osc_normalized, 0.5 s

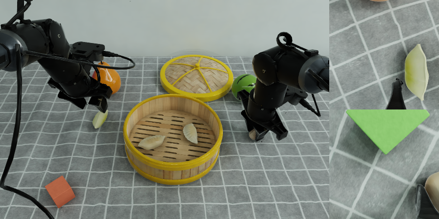R 462 -183 18, 10 -13 -99, -90 -42 -3, 23. L 502 207 71, 28 -16 -95, -34 -94 6, 54. Camera 16 41 503, 73 -1 -68, 0 -100 0

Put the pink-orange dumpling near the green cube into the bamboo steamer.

[0.000, 0.021, 0.069, 0.019, -0.046, 0.027, 1.00, 0.046, -0.003, -0.222, 0.002, -0.017, 0.052, -0.11]
